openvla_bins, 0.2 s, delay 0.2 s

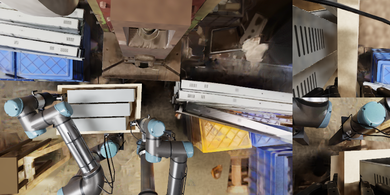R -54 151 1052, -34 5 94, -94 -2 -34, 36. L -503 -14 1025, 21 -19 96, -98 -5 20, 34. Camera 1539, 5 5 -100

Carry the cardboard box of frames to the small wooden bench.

120 129 132 128 128 128 1 120 129 132 128 128 128 0
